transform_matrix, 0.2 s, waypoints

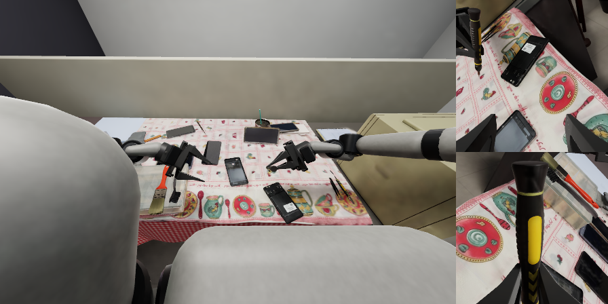R 365 -81 140, -25 89 -39, 71 44 55, 12. L 324 126 173, -20 -89 -41, -77 40 -49, 51. Base. Camera 63 61 508, 71 0 -70, 0 -100 0
right matrix: -0.662 0.706 -0.251 0.365 0.133 0.441 0.888 -0.081 0.737 0.555 -0.385 0.140; gripper: 0.012
left matrix: -0.604 -0.773 -0.195 0.324 -0.222 0.398 -0.890 0.126 0.765 -0.494 -0.412 0.173; gripper: 0.051
base: 0.000 0.000 0.000

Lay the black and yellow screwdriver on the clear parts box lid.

right matrix: -0.593 0.779 -0.206 0.358 0.120 0.338 0.933 -0.063 0.796 0.529 -0.294 0.146; gripper: 0.000
left matrix: -0.545 -0.823 -0.164 0.323 -0.176 0.303 -0.937 0.109 0.820 -0.481 -0.310 0.180; gripper: 0.052
